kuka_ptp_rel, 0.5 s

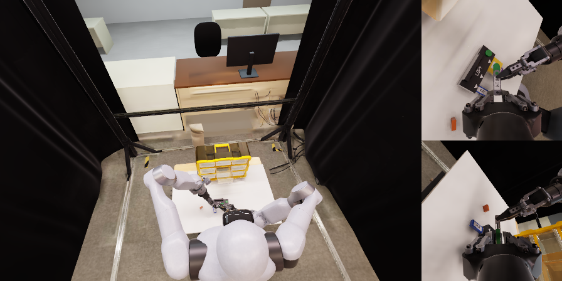R joints 7 47 -110 107 2 -11 38, 352 4 80, 51 76 -39, 54 6 84, 25. L joints -43 -72 125 -90 -111 21 31, 348 41 89, -32 -43 -84, -75 -43 51, 18. Camera -80 74 1383, 63 -3 -78, -9 -100 -3

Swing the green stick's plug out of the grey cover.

R: PTP_REL {A1 9.32, A2 -5.91, A3 -4.17, A4 5.60, A5 1.29, A6 6.02, A7 -11.22}
R: GRIP(24.7)
L: PTP_REL {A1 -3.37, A2 0.70, A3 -0.01, A4 -9.79, A5 -1.37, A6 -3.47, A7 -13.91}
L: GRIP(3.0)
